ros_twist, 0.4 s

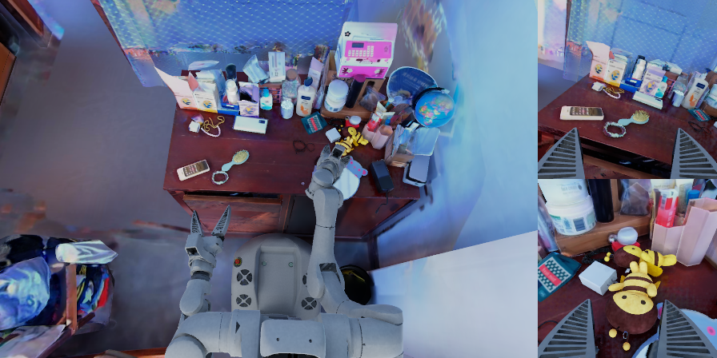R 671 -219 48, 68 -34 -65, -46 -89 -2, 90. L 361 264 179, 94 0 -35, 11 -96 27, 119. Camera 77 51 1323, 34 1 -94, 4 -100 0

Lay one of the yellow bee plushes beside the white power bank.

right_twist: {linear: {x: 0.011, y: -0.012, z: -0.038}, angular: {x: -0.01, y: 0.00, z: 0.00}}
right_gripper: {position: 0.089}
left_twist: {linear: {x: 0.000, y: 0.000, z: 0.000}, angular: {x: 0.00, y: 0.00, z: 0.00}}
left_gripper: {position: 0.119}
